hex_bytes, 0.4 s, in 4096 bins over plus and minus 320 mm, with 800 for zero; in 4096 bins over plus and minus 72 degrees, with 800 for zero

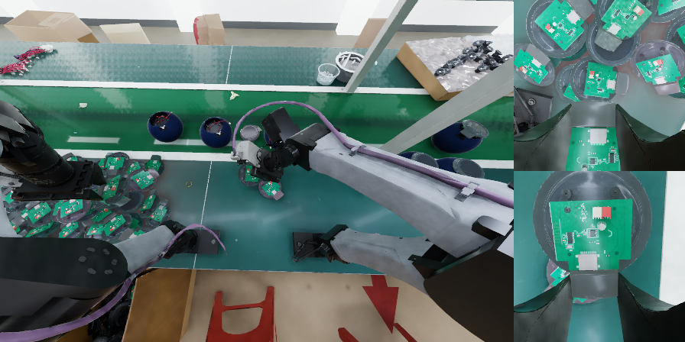R 28 471 187, -51 86 5, 8 -2 100, 38. L -425 376 98, -41 90 -16, -20 9 98, 38. Camera 1145, 0 92 39, 100 0 0

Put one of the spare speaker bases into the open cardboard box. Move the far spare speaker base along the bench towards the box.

90E86F9978328027A5FFF99E5AC972948716653FFF
